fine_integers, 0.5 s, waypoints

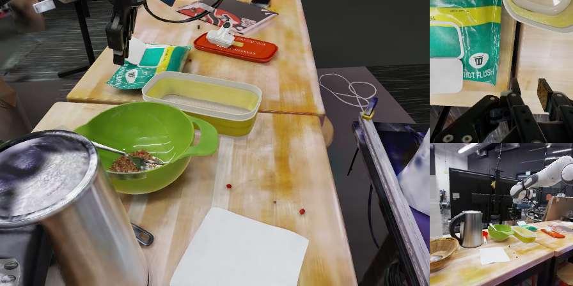R 688 -75 120, 22 -1 -98, 1 100 -1, 27. Camera 456 563 439, 5 -76 -65, -100 -6 0
68770,-7483,11953,93,29205,-154,2681

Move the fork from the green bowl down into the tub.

64564,13322,12146,-210,31290,55,2700
